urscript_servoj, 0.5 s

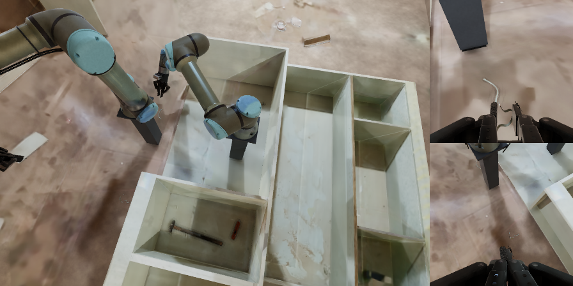R joints 55 -82 78 -71 -92 -4, 465 -477 790, -23 13 -97, 50 87 0, 0. L joints 312 -10 62 -119 -60 53, -302 -330 130, 60 -14 -79, -28 -96 -4, 21. Camera 574 270 1586, -37 -8 -93, -21 98 0
servoj([0.9614, -1.4258, 1.3541, -1.2424, -1.6062, -0.0722]) # right
rq_move(255) # right
servoj([5.4491, -0.1666, 1.0874, -2.0770, -1.0474, 0.9277]) # left
rq_move(193) # left

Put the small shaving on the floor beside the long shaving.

servoj([5.5046, 0.1283, 0.7753, -2.1366, -0.9600, 1.0450]) # left
rq_move(226) # left
